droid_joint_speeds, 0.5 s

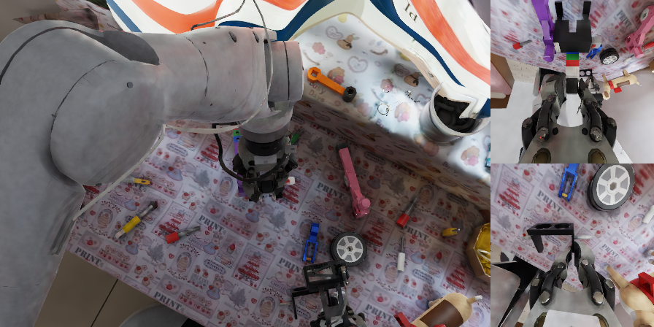R joints 21 -83 -69 -128 59 33 -28, 240 -98 50, 29 22 -93, 61 -79 0, 4. L joints -35 -90 74 -82 -119 28 -47, 362 96 165, -36 -25 -90, 54 -84 1, 22. Camera 202 52 1030, 20 11 -97, 46 -89 0

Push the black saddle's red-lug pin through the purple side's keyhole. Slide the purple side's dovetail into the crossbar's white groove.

[0.00, 0.00, 0.01, 0.00, 0.01, 0.00, 0.00, 1.00, -0.22, 0.05, 0.09, -0.44, 0.46, -0.39, 0.13, 1.00]
